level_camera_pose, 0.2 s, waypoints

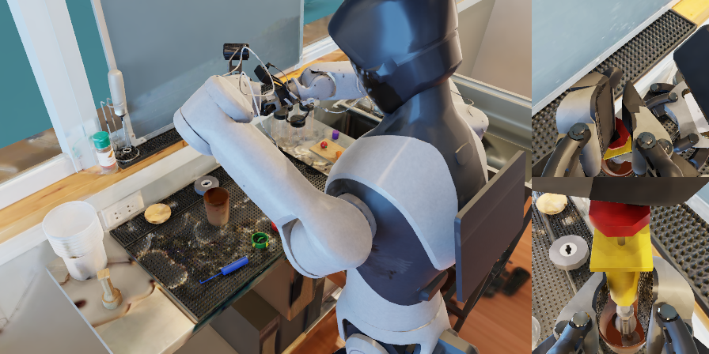R -67 709 1145, -92 26 -30, -31 0 95, 22. L -63 620 1160, -1 34 94, 100 0 1, 0. Camera 903, 0 64 77, 100 0 0
R483677536408526470469500595022 L484655540499534594600500501000

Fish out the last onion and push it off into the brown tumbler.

R483677536408526470469500595000 L484659540499535594600500501000
